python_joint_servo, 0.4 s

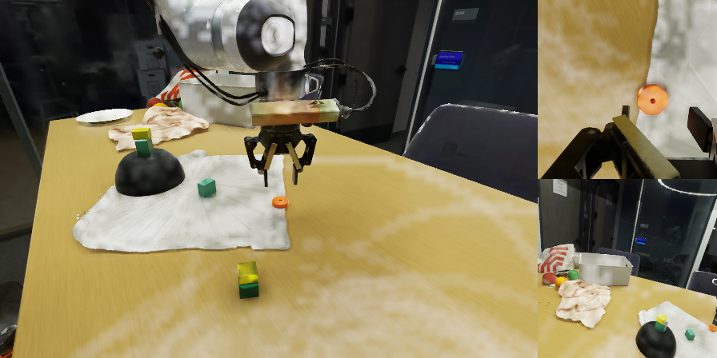R joints -11 18 7 -118 -5 138 -44, 590 -46 63, -1 -1 -100, -68 73 0, 57. Camera 161 -338 334, 71 53 -46, 59 -80 -1
arm.servo_j([-0.188, 0.317, 0.116, -2.059, -0.084, 2.405, -0.776])
arm.gripper.move(0.057)

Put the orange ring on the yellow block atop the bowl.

arm.servo_j([-0.185, 0.388, 0.109, -2.064, -0.098, 2.481, -0.767])
arm.gripper.move(0.056)
